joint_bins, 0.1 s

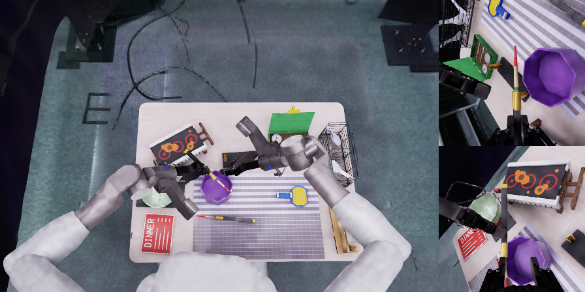R joints 41 45 -56 -90 63 52 28, 411 -55 166, 3 73 -68, 68 -52 -52, 36. L joints -32 45 59 -101 36 -15 -36, 408 18 148, 28 -69 -66, -40 54 -74, 11. Camera 74 -17 1281, 35 -1 -94, -1 -100 1

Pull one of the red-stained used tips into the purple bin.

129 127 127 129 128 128 130 128 126 129 127 132 134 123 135 0
